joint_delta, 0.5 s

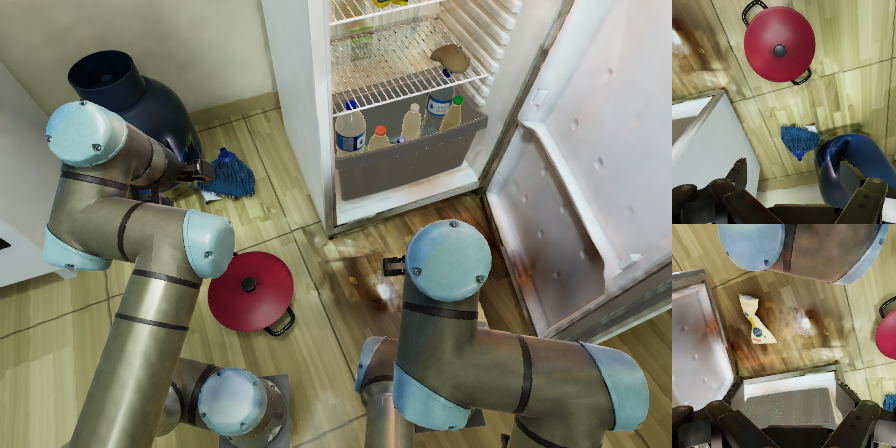R joints 76 -155 114 -77 -95 -11, 149 -148 590, 40 -18 -90, 10 98 -15, 87. L joints 72 -127 112 -103 -82 -16, 371 284 603, 48 0 -88, -1 100 0, 87. Camera -127 22 1187, 53 -3 -85, -10 -99 -2

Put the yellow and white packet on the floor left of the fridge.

R480602525411488463501
